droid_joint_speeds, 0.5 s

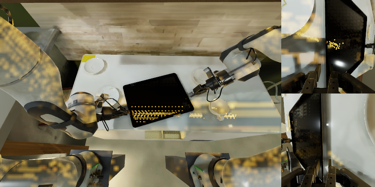R joints -12 34 -7 -124 45 112 -72, 415 -298 23, -24 73 -64, 19 -62 -77, 24. L joints 4 14 -14 -165 -116 134 90, 287 118 25, 23 -74 -64, 19 -61 77, 24. Camera 84 19 709, 44 2 -90, 2 -100 -1

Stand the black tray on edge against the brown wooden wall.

[0.06, -0.01, 0.02, -0.07, 0.07, 0.07, -0.02, 0.72, -0.08, 0.08, -0.03, 0.08, -0.12, 0.02, 0.02, 0.72]
